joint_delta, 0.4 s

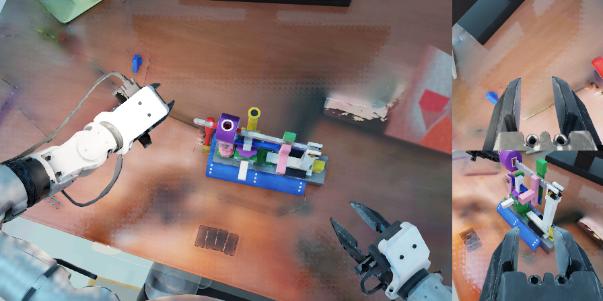R joints -68 -107 116 -32 69 -35 19, 225 -134 185, 55 76 -34, 81 -59 0, 33. L joints -77 84 -114 -10 -74 -12 9, 348 177 106, 79 -36 -50, -53 -80 -27, 30. Camera 97 3 961, 22 6 -97, 26 -96 0

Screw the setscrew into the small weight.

R500500500500500500500501 L501411541625183631569499
